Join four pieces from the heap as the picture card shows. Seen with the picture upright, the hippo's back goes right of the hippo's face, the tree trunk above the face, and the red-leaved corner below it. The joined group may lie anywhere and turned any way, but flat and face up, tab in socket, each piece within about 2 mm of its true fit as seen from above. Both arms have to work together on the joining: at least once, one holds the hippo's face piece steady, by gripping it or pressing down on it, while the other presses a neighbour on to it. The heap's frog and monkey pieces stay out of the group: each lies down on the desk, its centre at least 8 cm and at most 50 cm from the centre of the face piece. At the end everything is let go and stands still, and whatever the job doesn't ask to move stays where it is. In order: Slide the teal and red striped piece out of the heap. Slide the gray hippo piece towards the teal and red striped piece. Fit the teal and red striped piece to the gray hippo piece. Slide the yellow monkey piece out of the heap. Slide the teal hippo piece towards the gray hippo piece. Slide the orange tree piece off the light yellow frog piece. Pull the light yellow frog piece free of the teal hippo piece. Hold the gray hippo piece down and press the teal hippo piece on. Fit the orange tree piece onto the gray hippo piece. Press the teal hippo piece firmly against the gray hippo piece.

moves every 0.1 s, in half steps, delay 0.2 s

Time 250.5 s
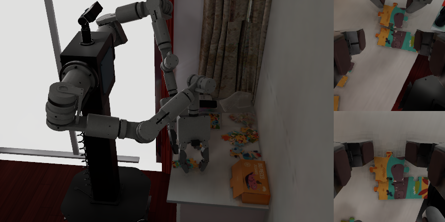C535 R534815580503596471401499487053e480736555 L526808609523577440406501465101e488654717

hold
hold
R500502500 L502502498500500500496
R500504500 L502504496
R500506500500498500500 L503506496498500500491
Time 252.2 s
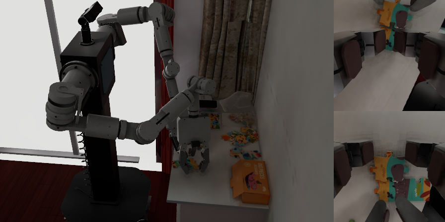C535 R534817580503596471401499487053e480736554 L528816604523577440407500464020e490663712

L502508500
L502508500
L504508502
L502508502
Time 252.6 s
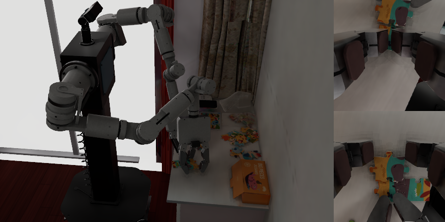C535 R534817580503596471401499487053e480736554 L528819603522577440406500465019e489664709

L500508502
L502506502
L500504502
hold
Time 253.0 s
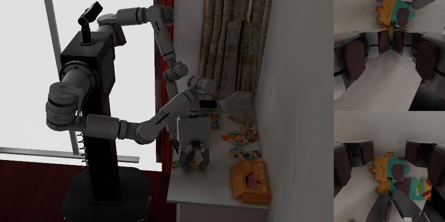C535 R534817580503596471401499487053e480736554 L529819603523576439407500464020e488664708

L500500500500500500500
L500500500
hold
hold
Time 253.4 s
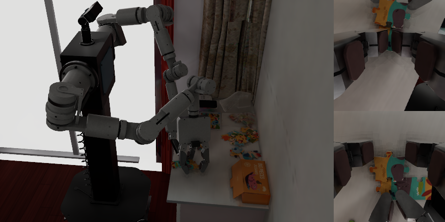C535 R534817580503596471401499487053e480736554 L528819602522576439406499465019e488664707

hold
hold
hold
hold
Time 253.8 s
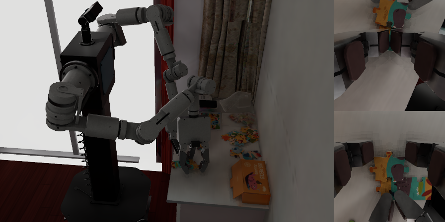C535 R534817580503596471401499487053e480736554 L528819602522576439406500465019e488664707

hold
hold
L500500500500500500505
hold
